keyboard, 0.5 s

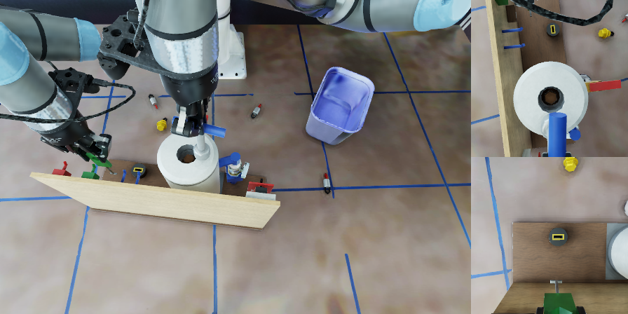R -304 546 250, 0 100 -2, 99 0 -10, 35. L -50 388 242, 0 100 2, 24 -2 97, 16. Camera 817, 3 91 42, 100 -4 0

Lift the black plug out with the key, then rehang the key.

R> a2 f1 s16 x34 L> x16
